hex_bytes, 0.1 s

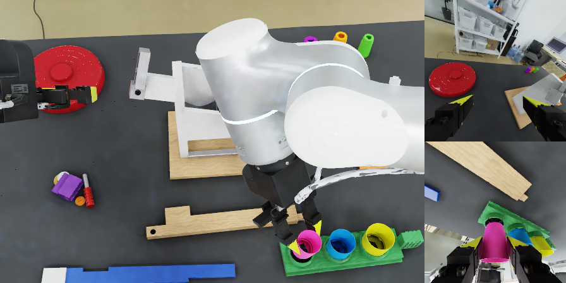R 153 766 275, 35 81 -48, 79 2 61, 38. L -240 658 493, 47 67 58, 88 -38 -27, 85. Camera 842, 0 85 52, 100 0 0

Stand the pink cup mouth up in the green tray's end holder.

813800815800800800B0B800800800800800800000
